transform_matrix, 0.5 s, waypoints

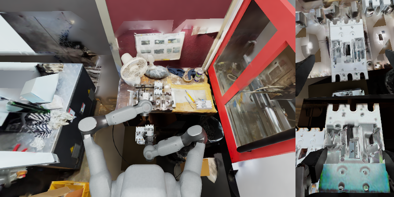R 429 -9 -58, 67 0 -74, 0 -100 0, 74. L 628 5 160, 53 -3 -85, -7 -100 -1, 96. Camera 65 -26 1229, 49 3 -87, 1 -100 -2
right matrix: 0.743 0.001 0.670 0.429 -0.002 -1.000 0.002 -0.009 0.670 -0.003 -0.743 -0.058; gripper: 0.074
left matrix: 0.843 -0.066 0.533 0.628 -0.062 -0.998 -0.026 0.005 0.534 -0.012 -0.846 0.160; gripper: 0.096

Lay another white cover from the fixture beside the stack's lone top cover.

right matrix: 0.744 0.002 0.668 0.427 0.001 -1.000 0.001 -0.009 0.668 0.000 -0.744 -0.082; gripper: 0.033
left matrix: 0.842 -0.065 0.535 0.629 -0.061 -0.998 -0.025 0.005 0.536 -0.012 -0.844 0.160; gripper: 0.097
